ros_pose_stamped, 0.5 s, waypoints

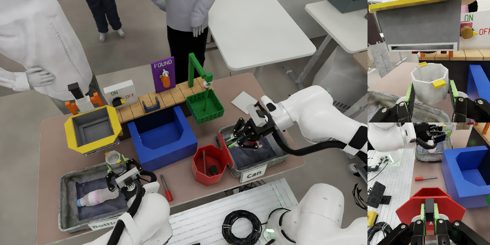R 327 -217 254, -2 85 -53, 100 2 0, 15. L 414 211 180, 94 34 -4, 34 -94 1, 56. Camera 53 45 988, 48 -15 -86, -29 -96 0
right_pose: {position: {x: 0.3267, y: -0.2168, z: 0.2543}, orientation: {x: -0.611, y: -0.625, z: -0.341, w: 0.347}}
right_gripper: {position: 0.0152}
left_pose: {position: {x: 0.4139, y: 0.2112, z: 0.1797}, orientation: {x: -0.710, y: -0.127, z: -0.682, w: 0.118}}
left_gripper: {position: 0.0559}

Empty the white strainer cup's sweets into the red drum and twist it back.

right_pose: {position: {x: 0.3255, y: -0.1746, z: 0.2431}, orientation: {x: -0.658, y: -0.679, z: -0.227, w: 0.233}}
right_gripper: {position: 0.0000}
left_pose: {position: {x: 0.4728, y: 0.2302, z: 0.1691}, orientation: {x: -0.707, y: -0.151, z: -0.676, w: 0.142}}
left_gripper: {position: 0.0163}
